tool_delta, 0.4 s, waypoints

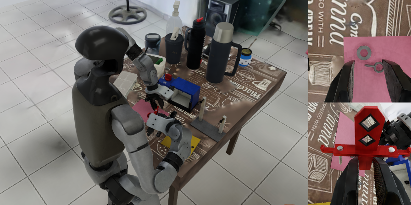R 12 762 676, -45 36 82, 41 -73 55, 14. L 23 822 775, 25 94 -22, -61 -2 -79, 32. Camera 864, 0 71 70, 100 0 0

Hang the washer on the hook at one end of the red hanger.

R500500500500501501486 L499497503501499499501
